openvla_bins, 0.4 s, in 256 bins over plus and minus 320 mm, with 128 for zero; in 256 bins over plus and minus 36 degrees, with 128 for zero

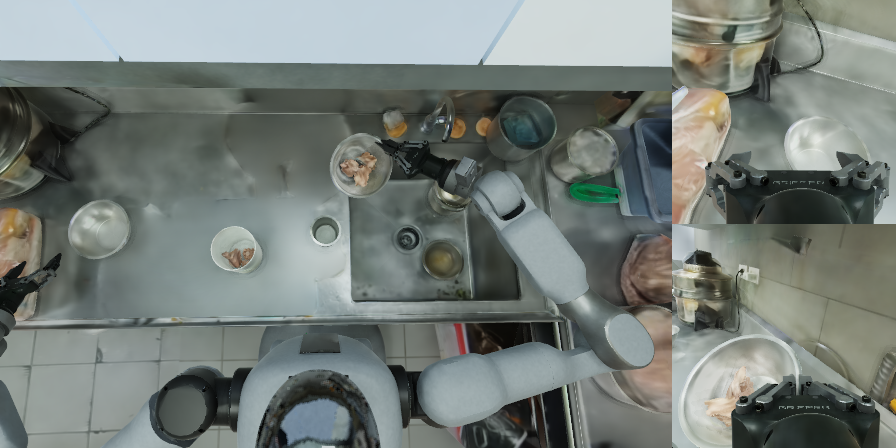R 102 -195 924, -80 -46 37, 52 -85 6, 5. L -736 84 974, -3 -63 78, 97 -21 -14, 101. Camera 1147, 3 -21 -98

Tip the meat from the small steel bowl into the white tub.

60 133 127 157 135 68 0 128 128 128 128 128 128 255
